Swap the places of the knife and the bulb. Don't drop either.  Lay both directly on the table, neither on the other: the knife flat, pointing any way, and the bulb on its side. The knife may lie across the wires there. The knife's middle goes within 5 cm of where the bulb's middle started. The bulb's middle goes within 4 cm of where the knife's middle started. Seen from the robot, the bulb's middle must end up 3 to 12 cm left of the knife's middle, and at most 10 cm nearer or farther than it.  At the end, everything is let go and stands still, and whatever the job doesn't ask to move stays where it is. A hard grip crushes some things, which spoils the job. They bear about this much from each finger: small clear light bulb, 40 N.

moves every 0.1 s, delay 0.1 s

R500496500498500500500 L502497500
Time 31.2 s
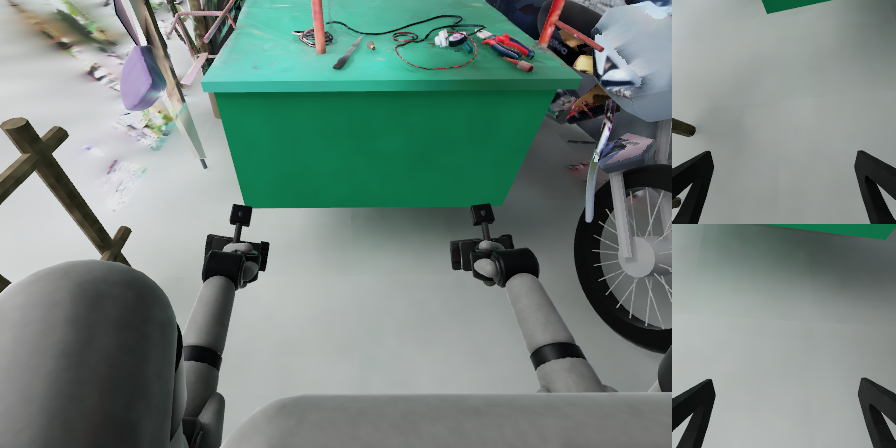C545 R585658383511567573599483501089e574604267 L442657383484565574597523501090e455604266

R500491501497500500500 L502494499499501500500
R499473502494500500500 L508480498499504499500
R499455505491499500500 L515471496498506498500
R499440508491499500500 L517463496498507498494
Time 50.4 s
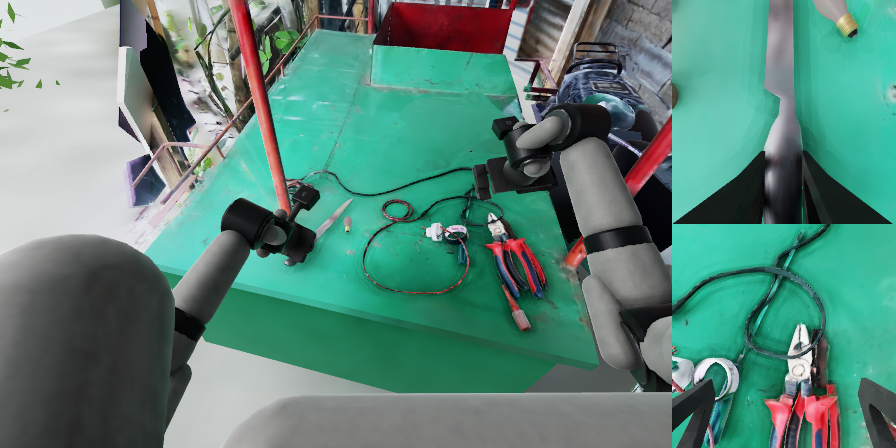C545 R585612383511587549599485505089e587584288 L485639371534581548583497445022e443595272

L527482503503491501490
L531490500502494499490
L532494497501494498490
L528493500502491500490
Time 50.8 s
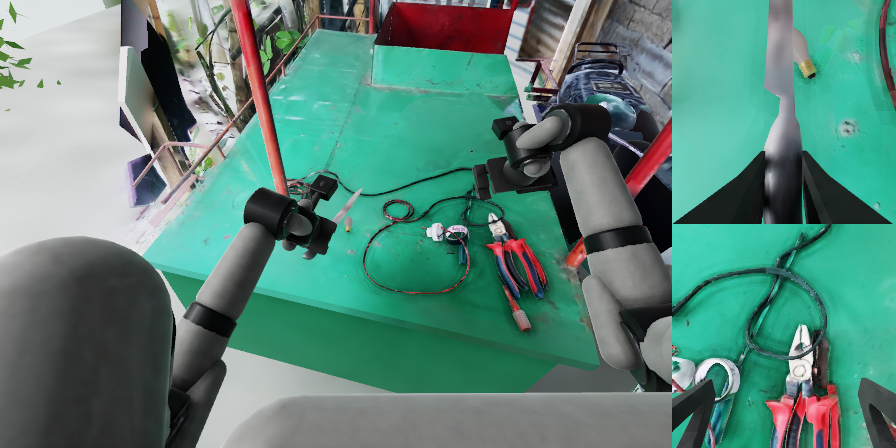C545 R585612383511587549599485505089e587584288 L495635371529580552588499452022e452599273

L537491499502490499490
L526493499501494498490
L520497500501494499490
L517501500501493501490
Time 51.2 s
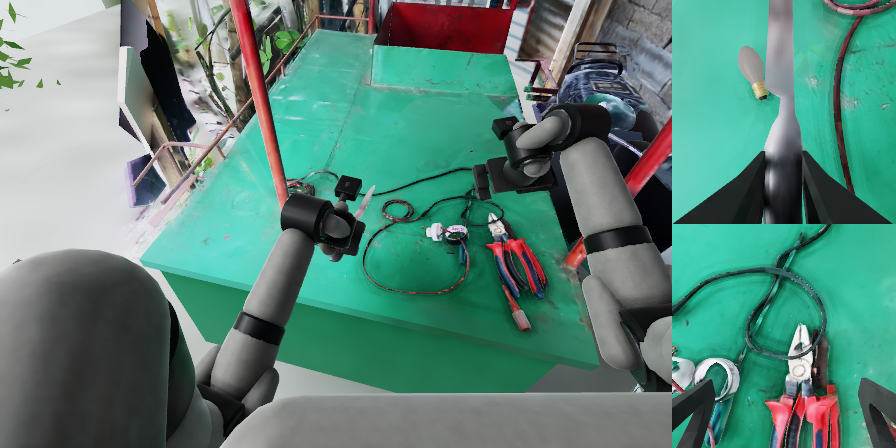C545 R585612383511587549599485505089e587584287 L507634370526579555592497460022e465603272

L520498499501495499490
L510503500
L498508504e510502494
L496510503e509502494
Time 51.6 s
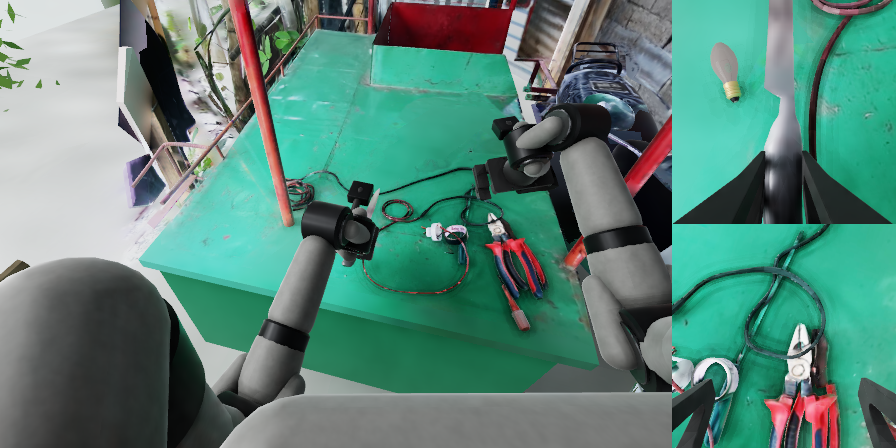C545 R585612383511587549599485505089e587584287 L512637370521580556594499466022e472605271

L500508501
L499503503
L498500504
L498500504
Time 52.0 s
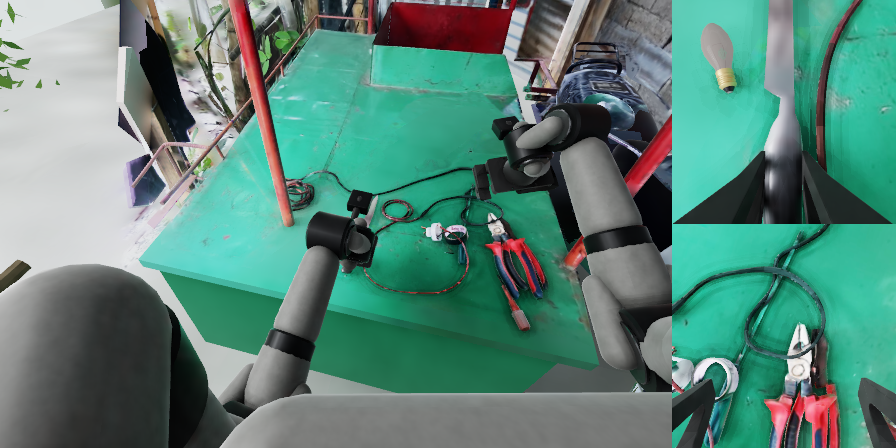C545 R585612383511587549599485505089e587584287 L512642369521580556594499466022e474606269

L498502504
L497503503e507500497
L497501503e507501497
L497500501
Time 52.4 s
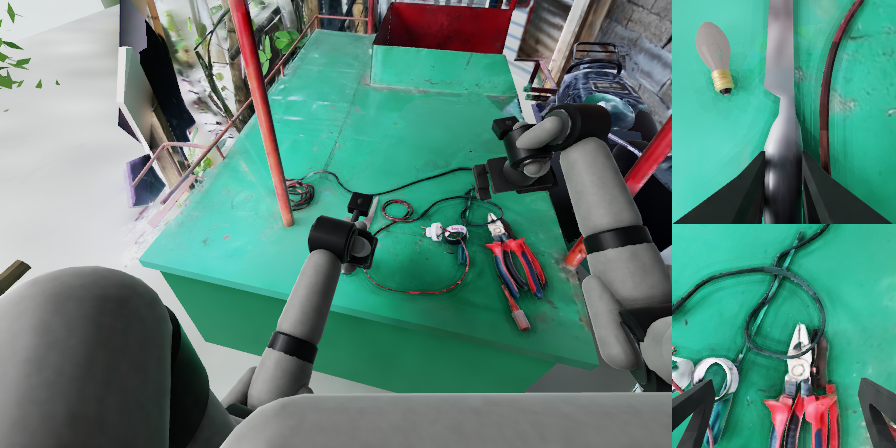C545 R585612383511587549599485505089e587584287 L512643370521579557594500466022e475606268

L497499501
L497499501
L496499501
L497499501
L498499501
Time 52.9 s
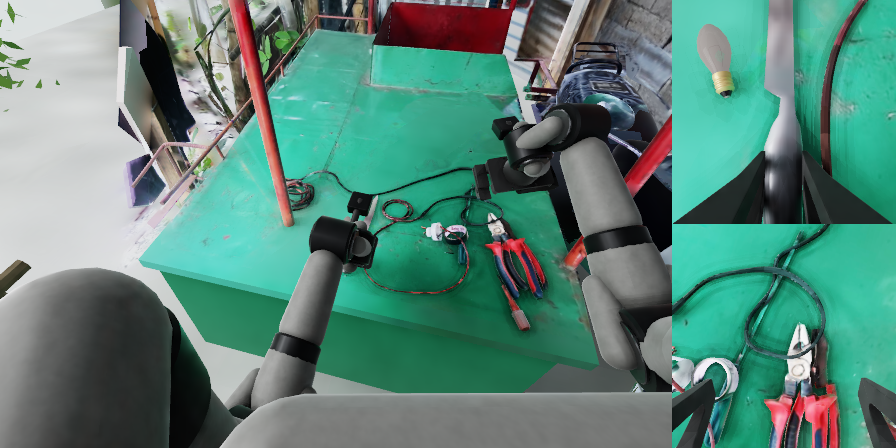C545 R585612383511587549599485505089e587584287 L512643370521579557594499467022e476606268

hold
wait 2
L499499500500499500515
L499499500500500500515
L499498500500500501511
